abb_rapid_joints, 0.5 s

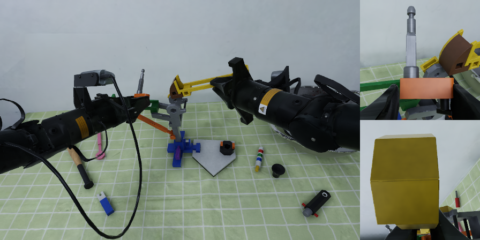R joints 28 90 -53 -17 -19 96, 414 -55 251, 80 54 -26, -13 -26 -96, 9. L joints -5 88 -44 61 -41 -68, 401 128 230, 72 -64 -26, -54 -76 37, 40. Camera 13 14 547, 71 4 -70, 0 -100 -7
T_ROB_R: MoveAbsJ [28.1,90.2,-52.8,-17.1,-18.8,96.2], vmax, fine, tool0;
T_ROB_R: g_MoveTo 8.5;
T_ROB_L: MoveAbsJ [-5.2,87.8,-44.0,60.8,-41.4,-67.8], vmax, fine, tool0;
T_ROB_L: g_MoveTo 40.5;

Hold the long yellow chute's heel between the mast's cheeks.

T_ROB_R: MoveAbsJ [28.9,91.7,-52.1,-16.9,-25.1,94.6], vmax, fine, tool0;
T_ROB_R: g_MoveTo 0.0;
T_ROB_L: MoveAbsJ [-6.4,87.1,-41.6,62.8,-46.4,-69.3], vmax, fine, tool0;
T_ROB_L: g_MoveTo 0.0;
